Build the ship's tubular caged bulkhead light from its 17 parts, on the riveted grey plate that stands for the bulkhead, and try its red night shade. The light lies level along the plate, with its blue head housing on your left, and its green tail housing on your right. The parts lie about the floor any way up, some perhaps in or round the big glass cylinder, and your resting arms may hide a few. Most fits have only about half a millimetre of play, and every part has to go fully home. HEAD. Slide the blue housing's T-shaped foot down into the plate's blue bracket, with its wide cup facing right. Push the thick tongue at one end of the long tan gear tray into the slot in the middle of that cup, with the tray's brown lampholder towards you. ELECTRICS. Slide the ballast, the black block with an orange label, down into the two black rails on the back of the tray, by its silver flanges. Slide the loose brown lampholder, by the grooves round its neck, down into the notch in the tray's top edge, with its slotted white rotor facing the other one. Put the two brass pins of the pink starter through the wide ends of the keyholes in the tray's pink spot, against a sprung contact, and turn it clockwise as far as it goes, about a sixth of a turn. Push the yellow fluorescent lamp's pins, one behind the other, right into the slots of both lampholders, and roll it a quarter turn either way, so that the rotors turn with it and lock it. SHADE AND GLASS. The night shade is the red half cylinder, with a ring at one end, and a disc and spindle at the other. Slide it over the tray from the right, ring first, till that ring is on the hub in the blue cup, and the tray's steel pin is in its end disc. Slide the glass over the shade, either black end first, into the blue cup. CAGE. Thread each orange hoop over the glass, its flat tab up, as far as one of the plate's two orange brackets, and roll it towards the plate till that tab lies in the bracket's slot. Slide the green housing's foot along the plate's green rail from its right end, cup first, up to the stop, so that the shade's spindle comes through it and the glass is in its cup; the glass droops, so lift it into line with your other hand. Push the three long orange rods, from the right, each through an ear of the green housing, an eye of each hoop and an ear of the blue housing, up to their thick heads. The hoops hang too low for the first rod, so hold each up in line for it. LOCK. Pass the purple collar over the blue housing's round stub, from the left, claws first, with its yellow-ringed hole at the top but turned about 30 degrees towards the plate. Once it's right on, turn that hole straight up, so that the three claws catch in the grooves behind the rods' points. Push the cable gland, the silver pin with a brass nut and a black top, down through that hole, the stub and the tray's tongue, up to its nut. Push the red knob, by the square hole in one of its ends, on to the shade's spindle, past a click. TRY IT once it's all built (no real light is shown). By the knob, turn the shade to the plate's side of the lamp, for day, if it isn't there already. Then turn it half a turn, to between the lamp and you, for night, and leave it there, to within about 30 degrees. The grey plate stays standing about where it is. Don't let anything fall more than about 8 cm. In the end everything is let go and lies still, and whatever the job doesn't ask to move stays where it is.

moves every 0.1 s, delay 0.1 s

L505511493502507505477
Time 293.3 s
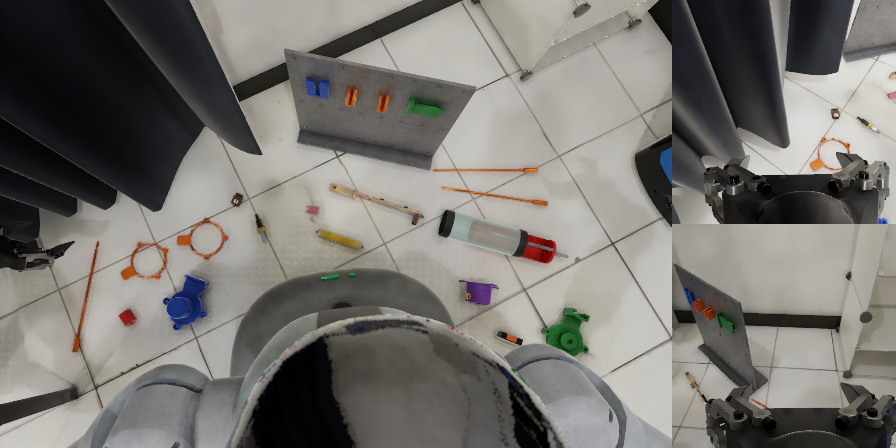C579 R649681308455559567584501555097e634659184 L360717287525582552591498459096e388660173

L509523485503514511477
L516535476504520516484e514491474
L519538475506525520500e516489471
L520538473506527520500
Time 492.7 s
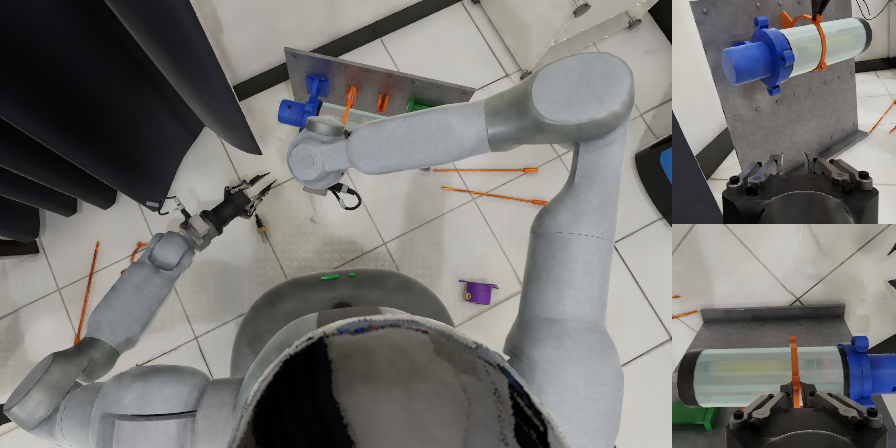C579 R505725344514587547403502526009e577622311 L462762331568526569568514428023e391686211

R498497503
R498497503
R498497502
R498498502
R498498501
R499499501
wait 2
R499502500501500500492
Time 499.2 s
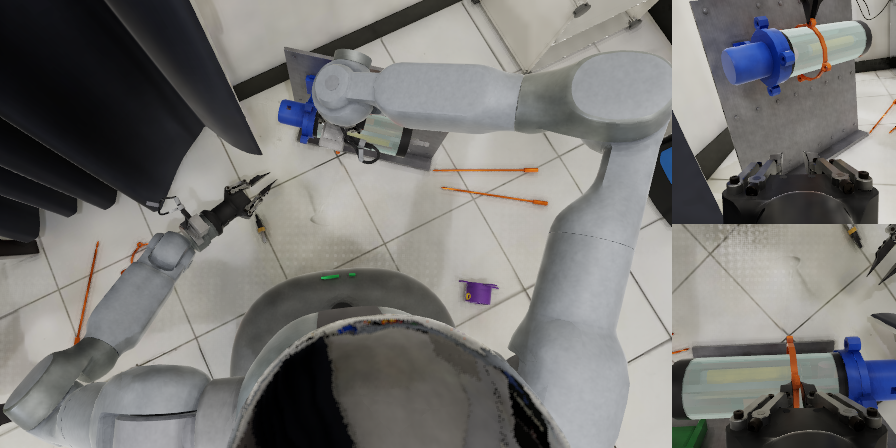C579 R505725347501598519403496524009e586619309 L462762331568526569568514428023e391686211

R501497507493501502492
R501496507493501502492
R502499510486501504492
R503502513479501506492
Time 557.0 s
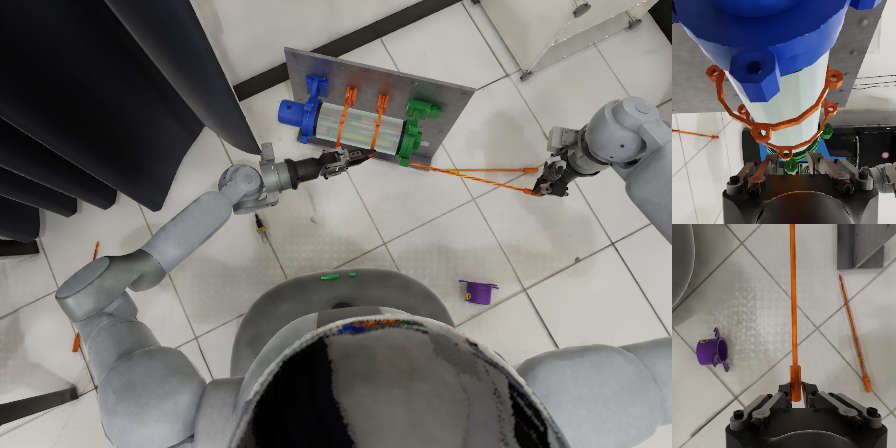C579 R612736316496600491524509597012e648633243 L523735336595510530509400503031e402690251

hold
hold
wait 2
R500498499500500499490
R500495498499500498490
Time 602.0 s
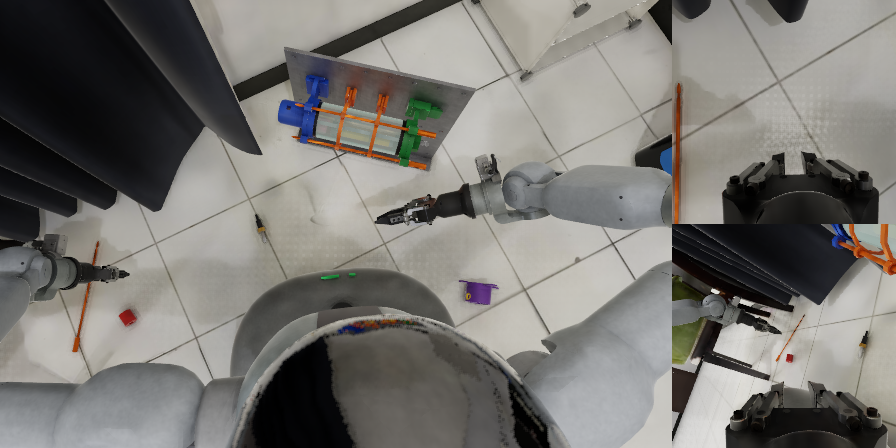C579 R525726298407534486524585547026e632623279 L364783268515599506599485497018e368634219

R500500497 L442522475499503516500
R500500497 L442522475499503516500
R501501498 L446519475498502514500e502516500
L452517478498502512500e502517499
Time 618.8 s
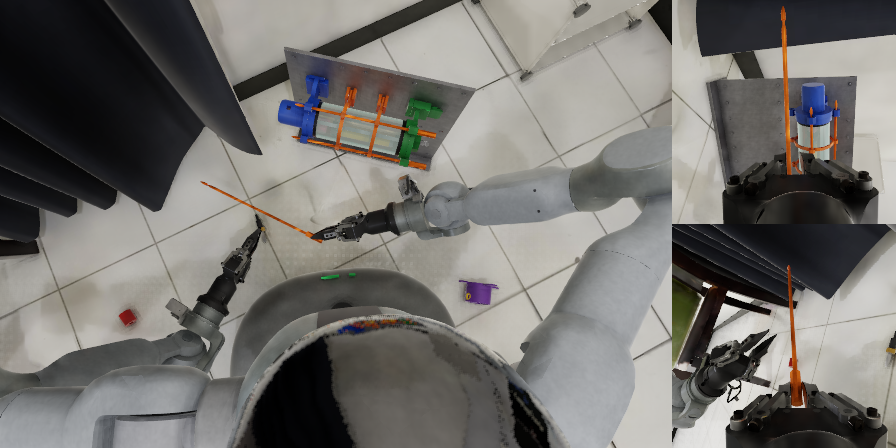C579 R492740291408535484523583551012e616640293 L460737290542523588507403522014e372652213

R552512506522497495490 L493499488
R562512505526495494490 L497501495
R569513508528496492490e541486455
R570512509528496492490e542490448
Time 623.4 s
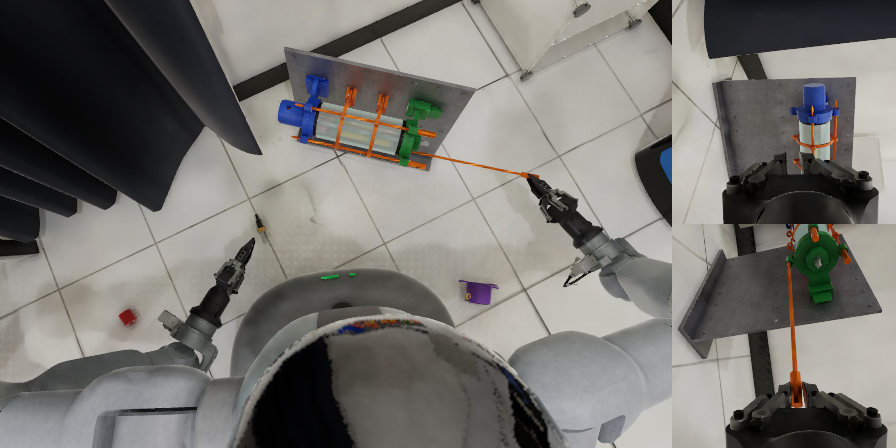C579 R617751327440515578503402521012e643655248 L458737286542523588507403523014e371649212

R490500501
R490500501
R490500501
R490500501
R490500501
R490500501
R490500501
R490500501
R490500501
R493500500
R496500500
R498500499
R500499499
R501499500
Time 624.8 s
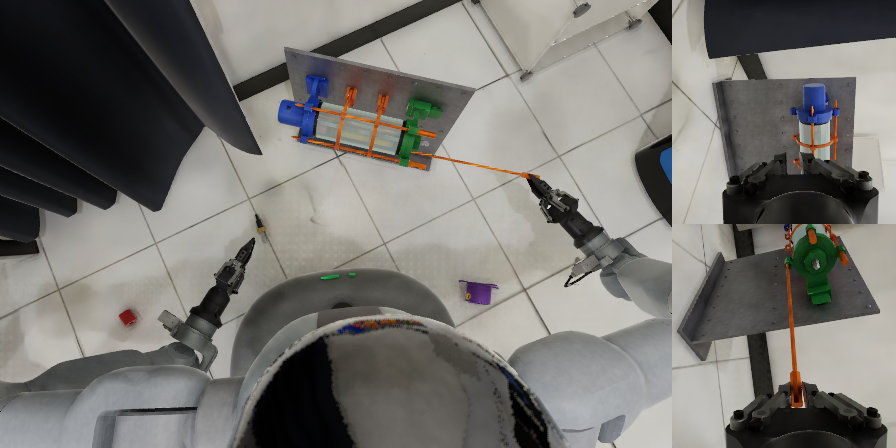C579 R617751327439515578504402521012e643656248 L458737286542523588507403523014e371649212

R503499501
Re501502494
Re501502494
R501497502
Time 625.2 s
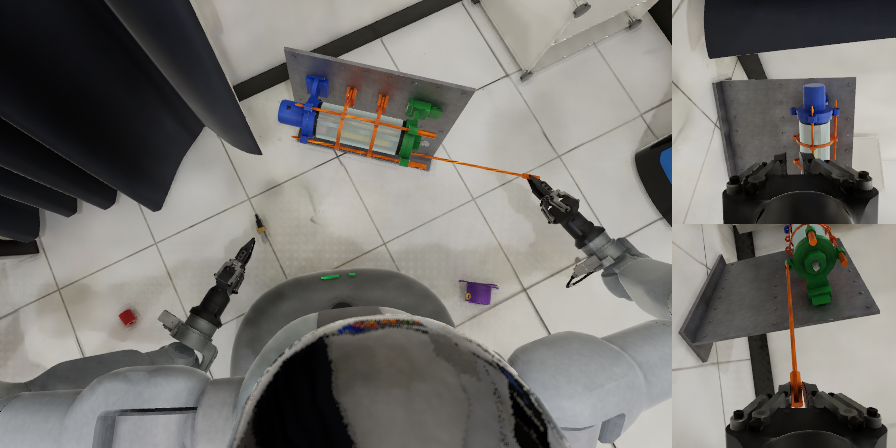C579 R617751326438515577504402522012e643656247 L458737286542523588507403523014e371649212

R501498502
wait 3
R500499502
R501499503
R501499503
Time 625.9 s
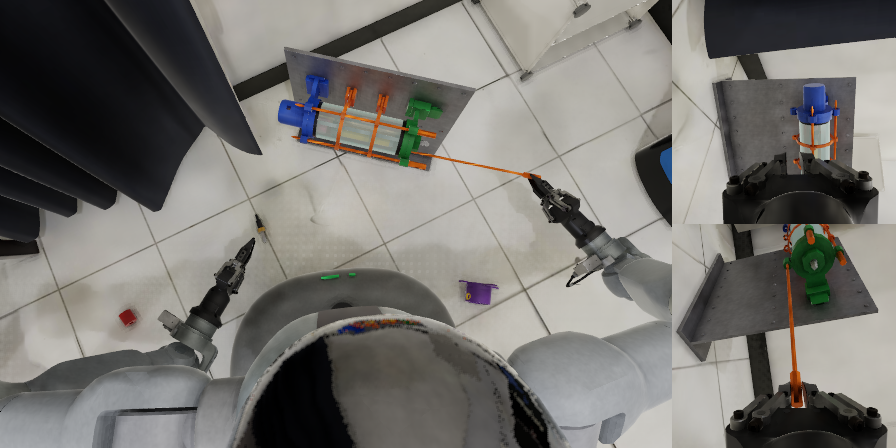C579 R617750327439515578504402521012e643656247 L458737286542523588507403523014e371649212

R501499504
R500499503
R499499502
hold
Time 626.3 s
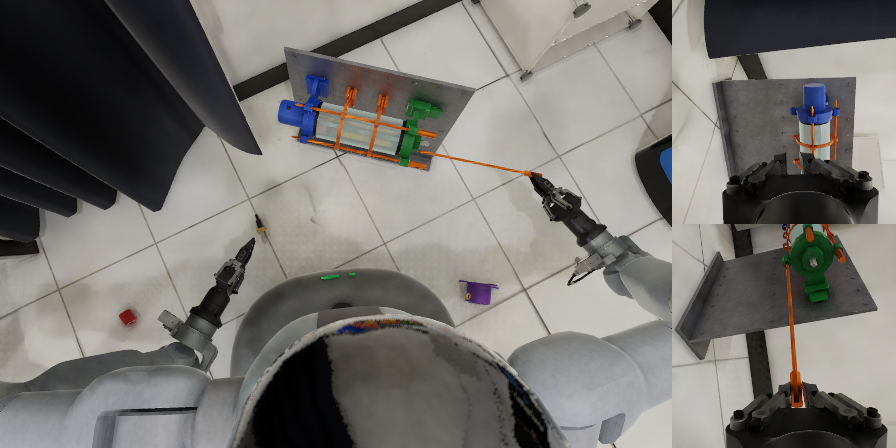C579 R618750328439515578504402521012e643656247 L458737286542523588507403523014e371649212

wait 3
R499500501
R498501501
R498501501
R497500501
R496500501
R497500501
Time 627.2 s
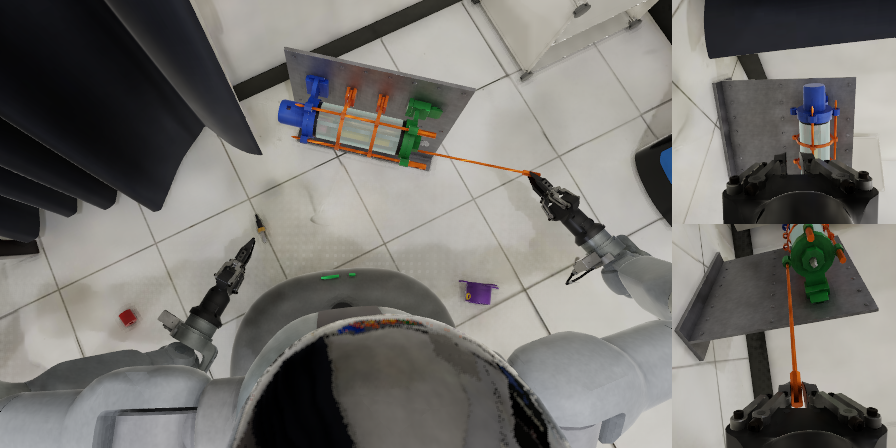C579 R617750328439514578504402521012e643656247 L458737286542523588507403523014e371649211

R497500501
R497500501e501501494
R495499501e501501493
R496498501
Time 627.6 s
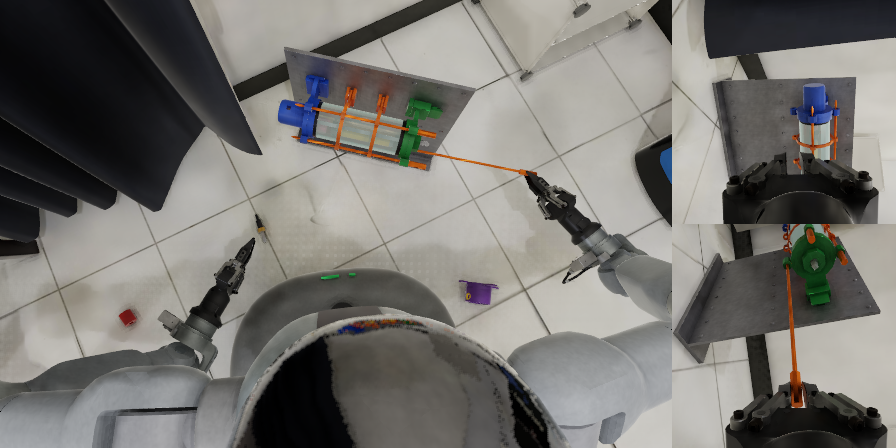C579 R615751329439514578504402521012e643657246 L458737286542523588507403523014e371649211

R498499500
hold
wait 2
R499501498
R498501497
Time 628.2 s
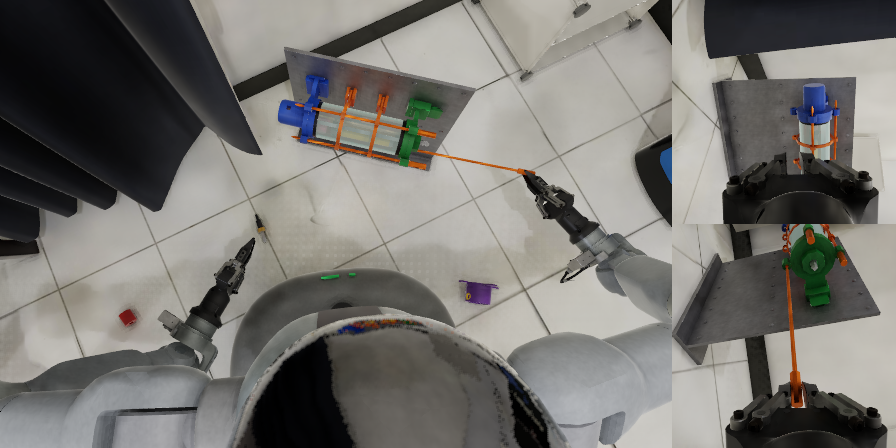C579 R614750329439514578504402521012e643656245 L458737286542523588507403523014e371649211

R497502496500501501490
R496502495
R493502498
R490501501
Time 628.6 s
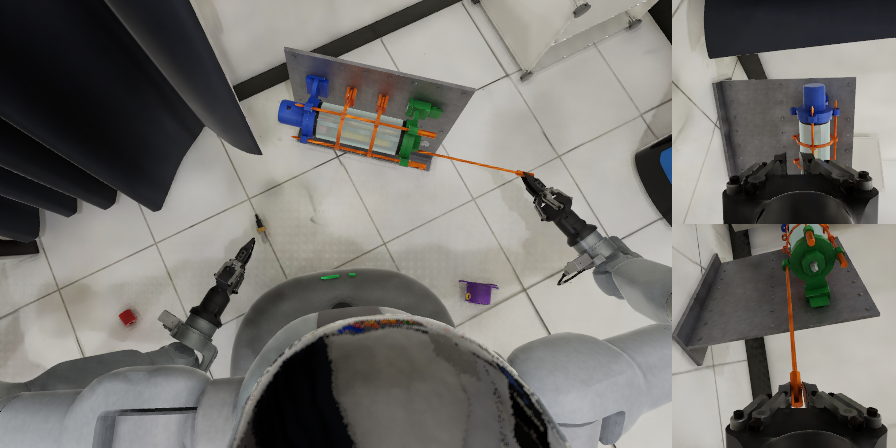C579 R613751328439514578505402521012e643656245 L458737286542523588507403523014e371649211

R485501503
R480500505e501500494
R474499507e501501494
R471498509
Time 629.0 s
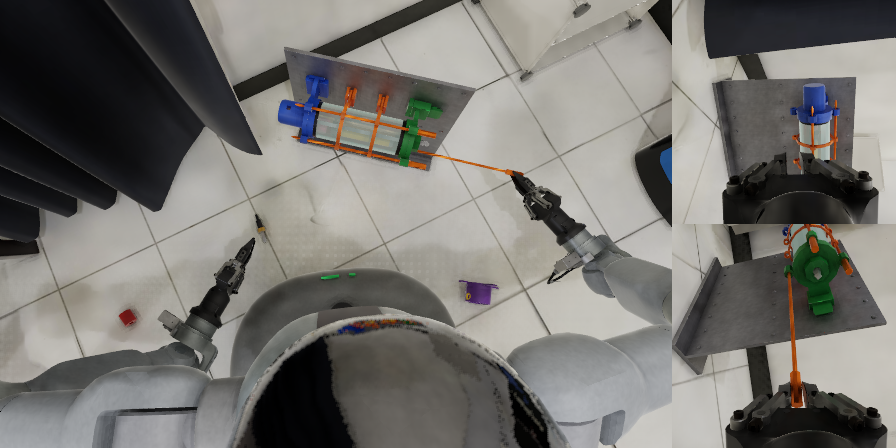C579 R606751329439514578505402521012e644657244 L458737286542523588507403523014e371649211

R476498507
R482498505
R488499503
R491499503
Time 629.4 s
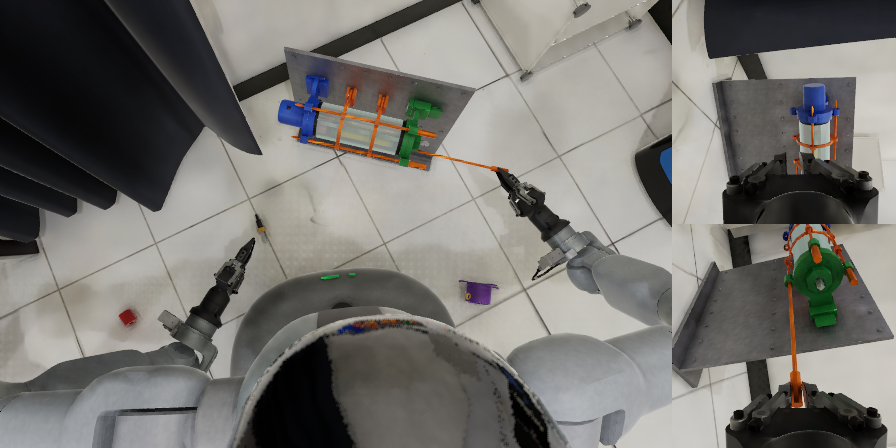C579 R598751331439514578505402521012e644657244 L458737286542523588507403523014e371649211

R494500502
R495500502
R495500502
R495500502
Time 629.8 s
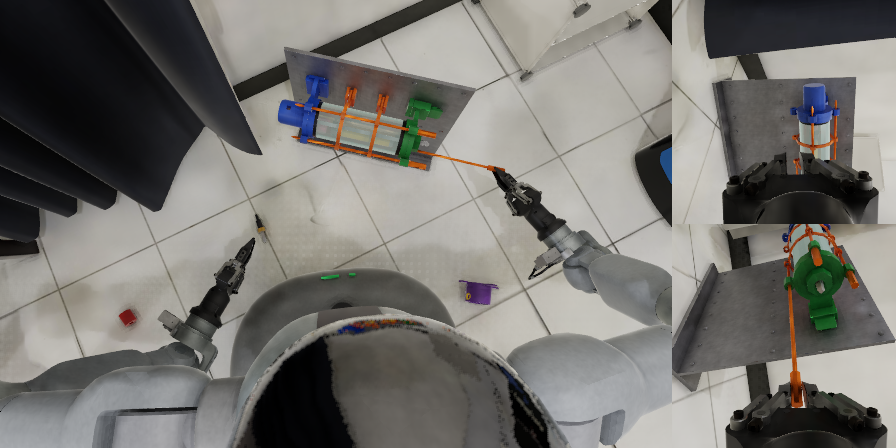C579 R596751331439514578505402521012e643657244 L458737286542523588507403523014e371649211

R495499502
R495499502
R494500502
R494500502
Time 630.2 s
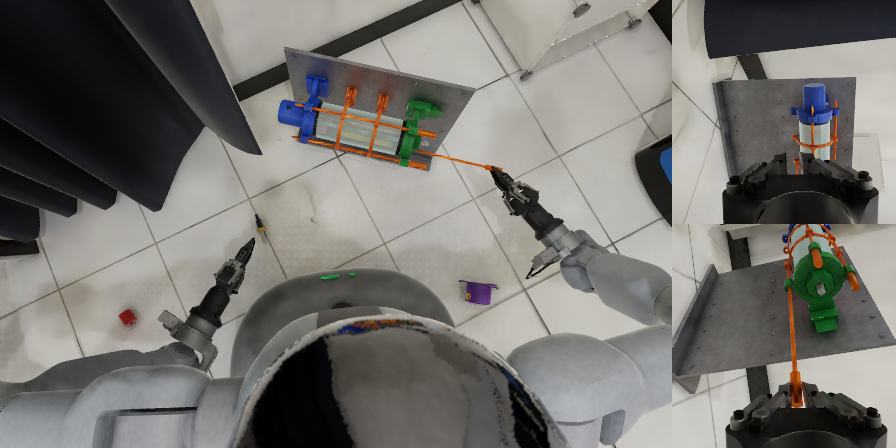C579 R595751332439514578505402521012e643657244 L458737286542523588507403523014e371649211

R495500502
R497500502
R497499501
R498499501
R498500501
R498500501
R498500501
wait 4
R500500500
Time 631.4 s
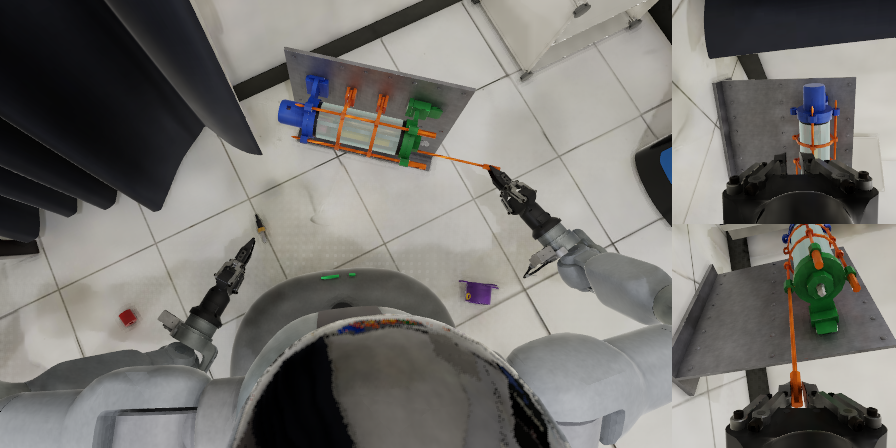C579 R594751332439514578505402521012e643657245 L458737286542523588507403523014e371649211

R496500501
R492500502
R484500504
R477500504
R474499506
R470499507
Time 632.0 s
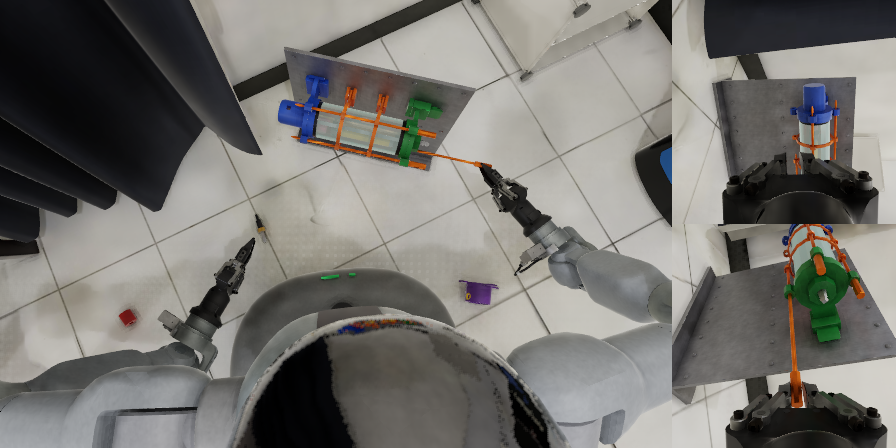C579 R588751334440514579505402521012e643658245 L458737286542523588507403523014e371649211

R475499505
R485499503
R493500502
R496500502
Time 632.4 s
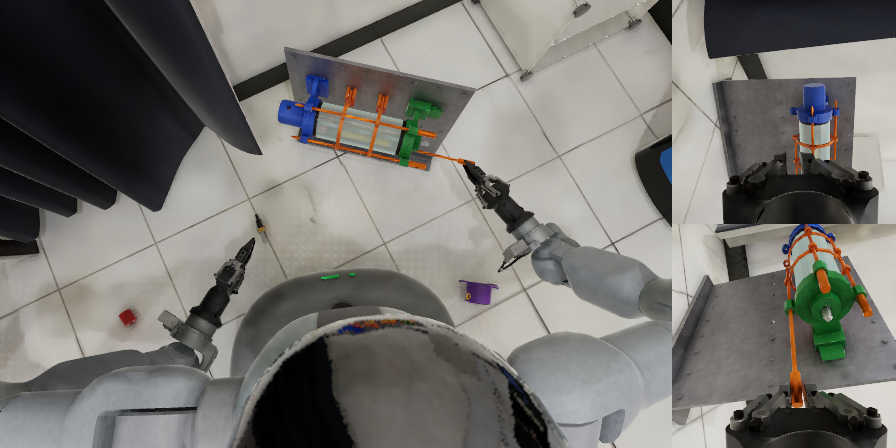C579 R578751335439514578505402521012e642660247 L458737286542523588507403523014e371649211

R498500501
R499500501
R499500501
R499500501
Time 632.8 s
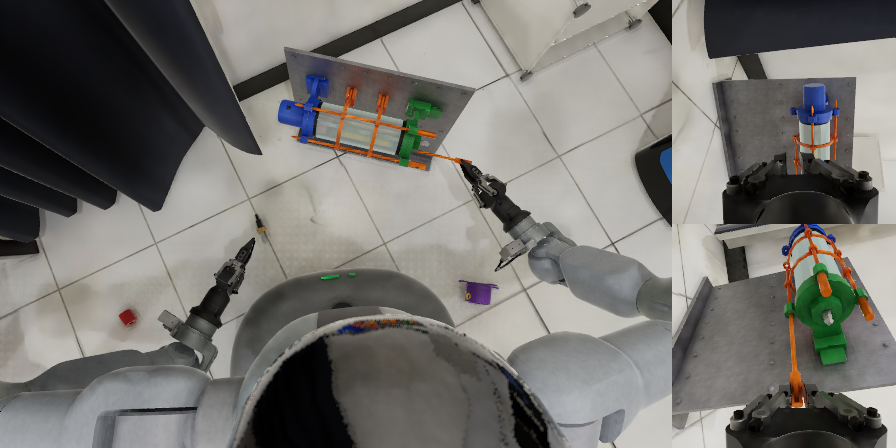C579 R577751336439514578505402521012e642660247 L458737286542523588507403523014e371649211

R498500501
R498500501
R497500501
R496500501
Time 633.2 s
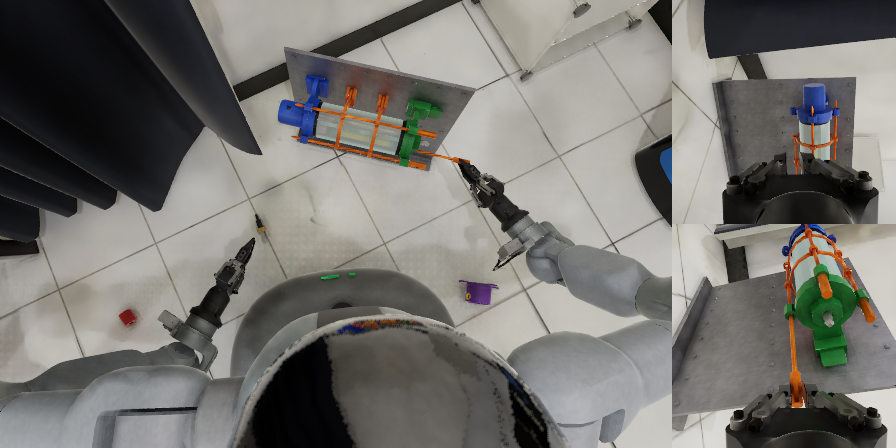C579 R576751336439514578505402521012e642660247 L458737286542523588507403523014e371649211

R497500501
hold
hold
hold
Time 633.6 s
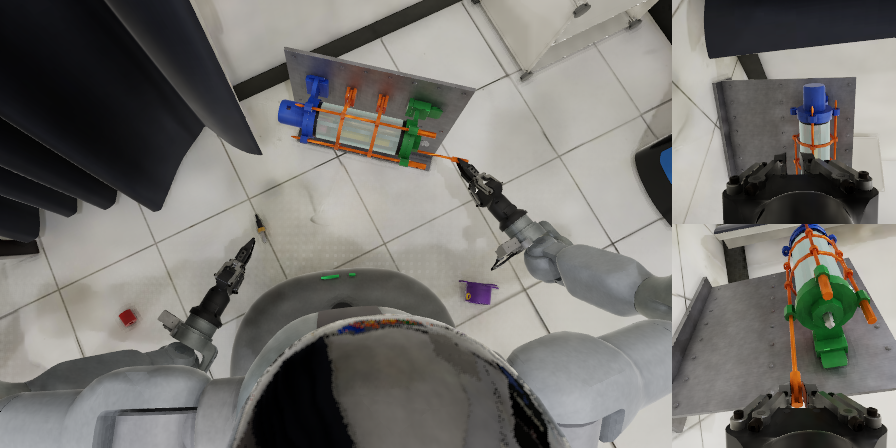C579 R575751337439514578505402521012e641660247 L458737286542523588507403523014e371649211

R497500500
R494500501
R489500502
R486500503
R481500505
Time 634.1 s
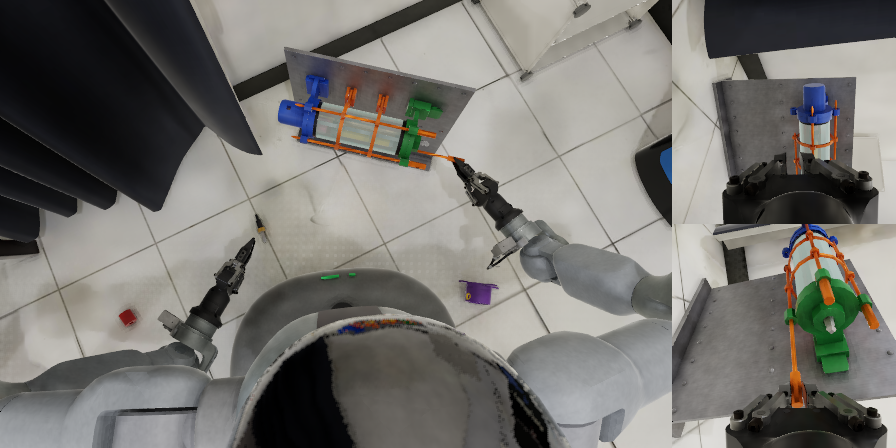C579 R572751337439514578505402521012e641661248 L458737286542523588507403523014e371649211

R479500506
R479500505
R483500504
R486500503
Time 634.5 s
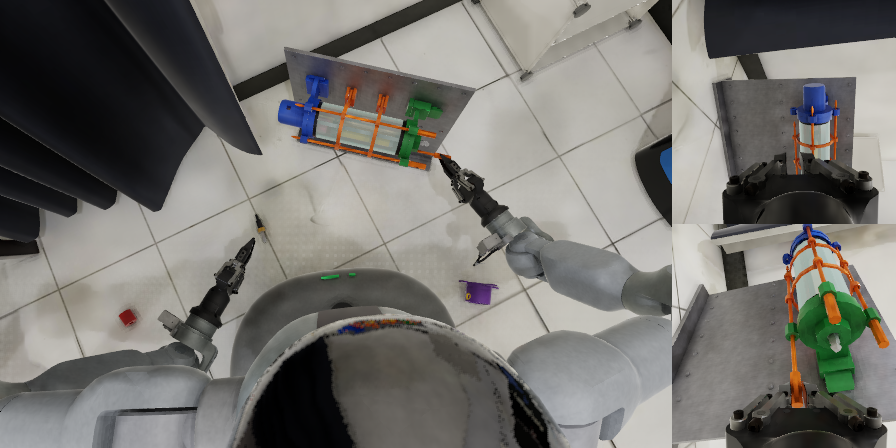C579 R564751339439514578505402521012e639663250 L458737286542523588507403523014e371649211

R489500502
R492500501
R495500501
R496500501
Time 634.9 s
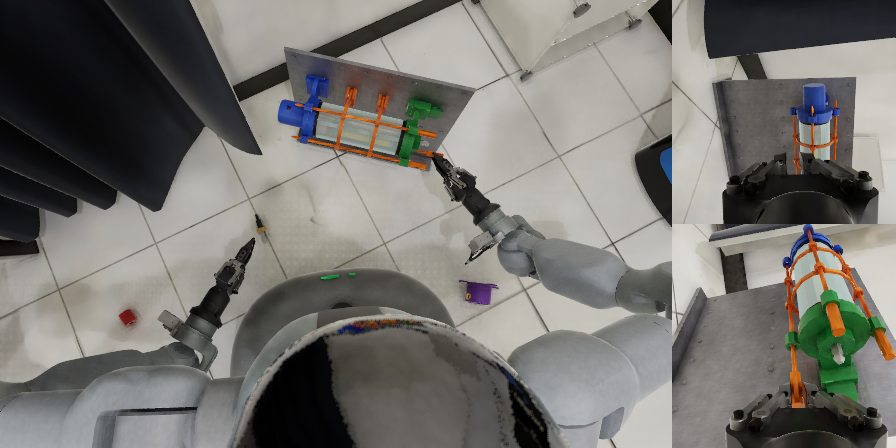C579 R560751340439514578505402521012e639665250 L458737286542523588507403523014e371649211

R496500500
R497500500
R497500500
R495500501
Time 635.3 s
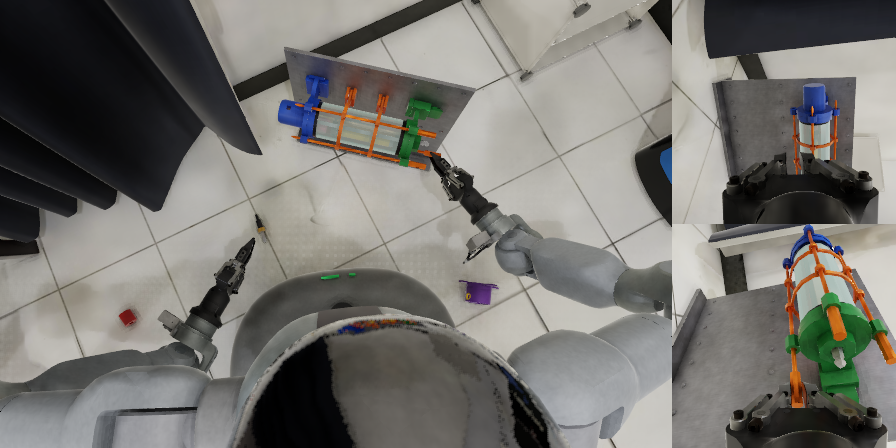C579 R559751340439514578505402521012e638665251 L458737286542523588507403523014e371649211

R494500501
R493500501
R493500501
R495500501
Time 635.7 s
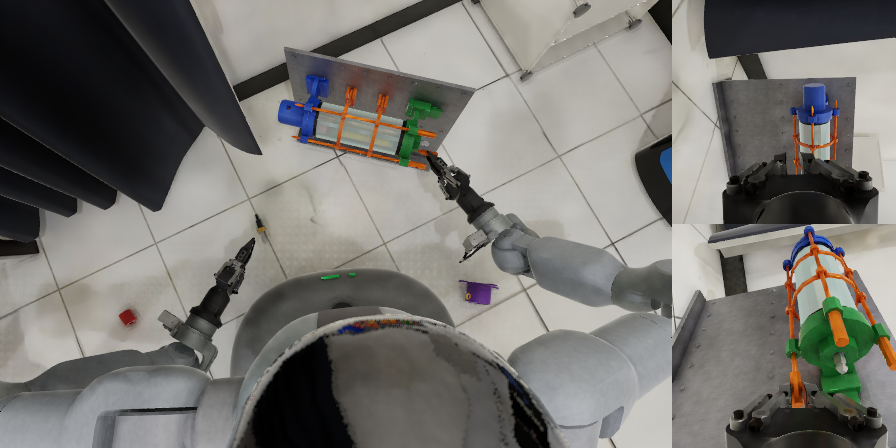C579 R556751341440514578505402521012e638666251 L458737286542523588507403523014e371649211

R498500500
hold
hold
R497500500
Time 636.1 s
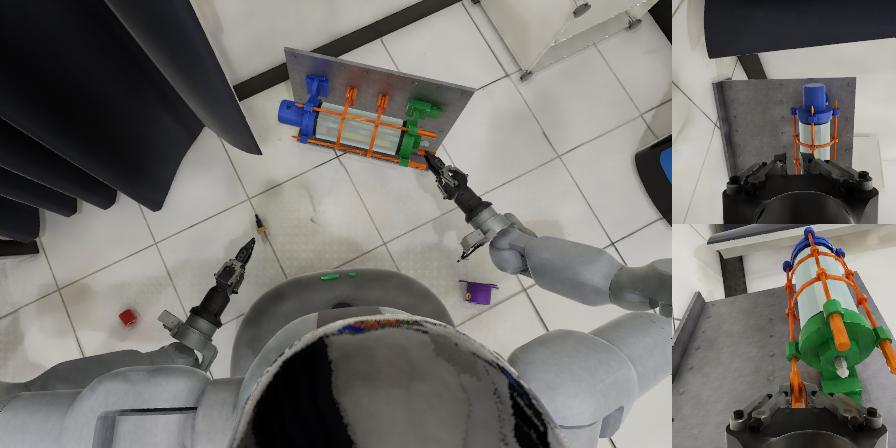C579 R556751341439514578505402521012e637666252 L458737286542523588507403523014e371649211

R495500500
R492500501
R491500502
R490500502
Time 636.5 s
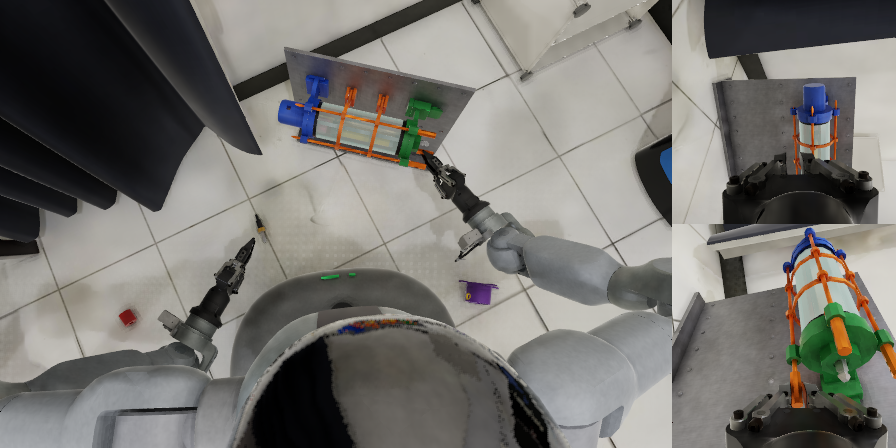C579 R554751342440514578505402521012e637667252 L458737286542523588507403523014e371649211

R491500502
R492500501
R493500501
R493499500
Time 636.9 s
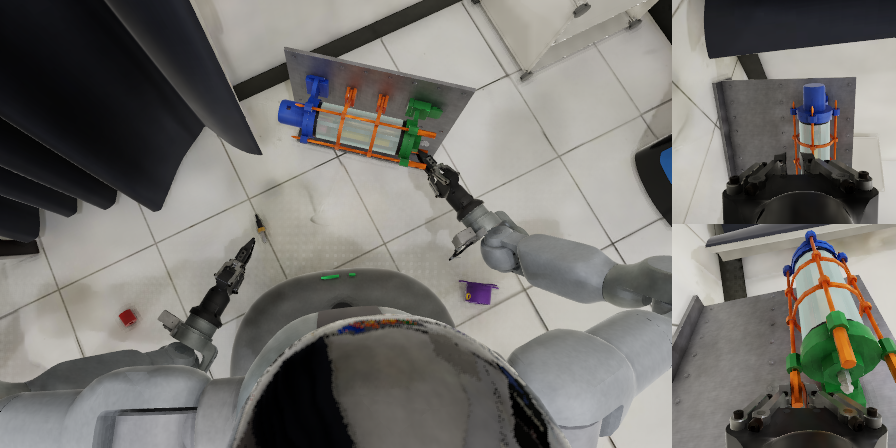C579 R551751342440514578505402521012e636668253 L458737286542523588507403523014e371649211

R493499500
R495499500
R496499499
R496499499
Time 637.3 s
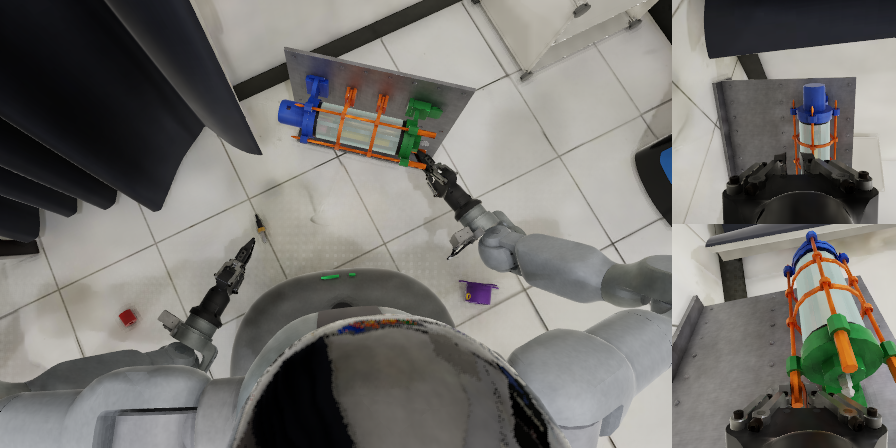C579 R550751342440514579505402521012e636668253 L458737286542523588507403523014e371649211

R496499499
R496499499
R496499499
R496499499
R496499499
R496499499
R496499499
R496499499
R496499499
R496499499
R498500499500499500516
R500501498500499500516
R503499493500499500513
R509499488
R515501481
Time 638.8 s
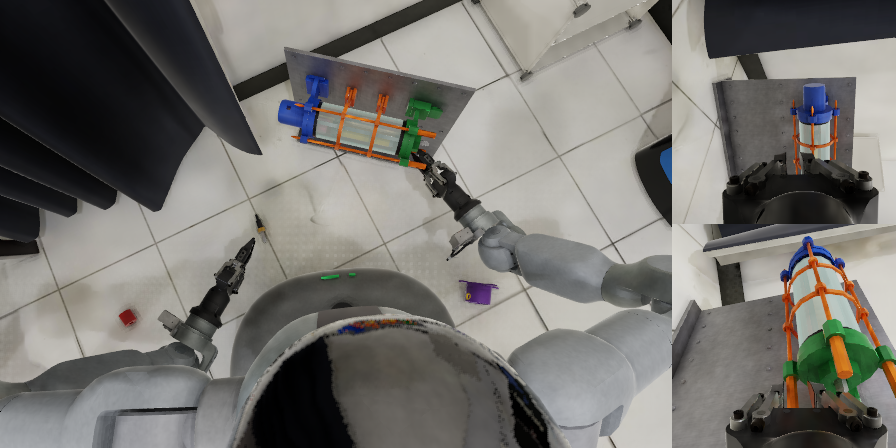C579 R549749341439513578505402520026e636668253 L458737286542523588507403523014e371649211

R519503477
R526504470498500497500
R530504464498500496500
R533511456494496490540
